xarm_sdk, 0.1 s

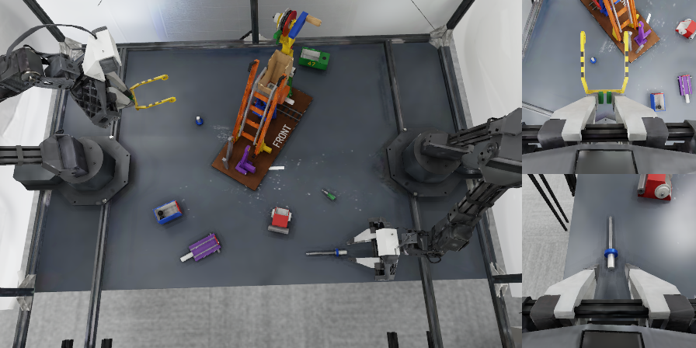R -239 -242 30, 0 81 -59, 100 0 -1, 35. L 68 277 299, 17 -47 -86, -94 -33 0, 18. Camera -319 -13 968, 30 1 -95, -2 -100 -1
right.set_servo_cartesian([-238.7, -241.7, 30.3, -179.4, -53.9, 89.6])
right.set_gripper_position(478)
left.set_servo_cartesian([67.6, 276.8, 298.7, -179.9, -30.3, -70.7])
left.set_gripper_position(243)

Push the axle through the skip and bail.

right.set_servo_cartesian([-239.7, -231.9, 24.0, -179.4, -53.9, 90.0])
right.set_gripper_position(486)
left.set_servo_cartesian([67.4, 276.7, 298.9, -179.9, -30.2, -70.7])
left.set_gripper_position(0)
